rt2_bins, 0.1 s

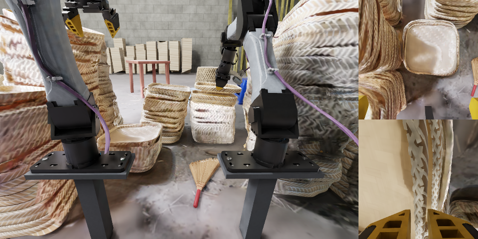R 520 -216 337, 29 12 -95, -95 18 -26, 11. L 270 255 552, 46 1 -89, -1 -100 -1, 93. Camera -310 -2 485, 93 -1 -37, -1 -100 1

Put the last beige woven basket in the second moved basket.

0 128 128 128 128 128 128 255 128 128 128 128 128 128 0
